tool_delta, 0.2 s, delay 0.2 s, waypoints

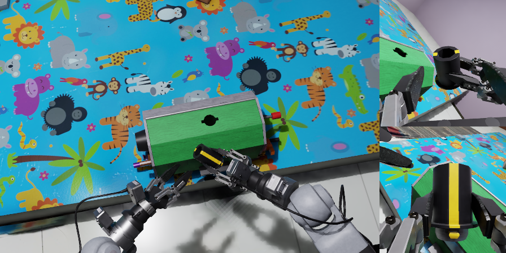R 50 1071 321, -74 42 53, 48 -22 85, 44. L -16 1054 282, 69 0 72, 46 -77 -44, 67. Camera 1605, 0 93 36, 100 0 0

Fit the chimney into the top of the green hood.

R509488506500504505456 L499498499500500501501
